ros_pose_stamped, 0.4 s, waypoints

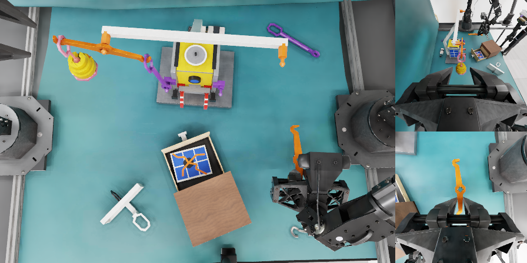R -113 -246 70, 56 -9 -82, -7 -100 6, 16. L 114 290 308, -6 -86 -51, -100 6 2, 49. Camera -150 0 778, 20 -1 -98, -2 -100 0
right_pose: {position: {x: -0.1129, y: -0.2460, z: 0.0704}, orientation: {x: 0.955, y: -0.024, z: 0.294, w: 0.041}}
right_gripper: {position: 0.0160}
left_pose: {position: {x: 0.1139, y: 0.2897, z: 0.3081}, orientation: {x: 0.599, y: -0.628, z: 0.335, w: 0.367}}
left_gripper: {position: 0.0492}

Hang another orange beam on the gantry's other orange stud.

right_pose: {position: {x: -0.0738, y: -0.2269, z: 0.1144}, orientation: {x: 0.899, y: 0.201, z: 0.386, w: 0.045}}
right_gripper: {position: 0.0000}
left_pose: {position: {x: 0.1139, y: 0.2897, z: 0.3080}, orientation: {x: 0.599, y: -0.628, z: 0.335, w: 0.367}}
left_gripper: {position: 0.0497}
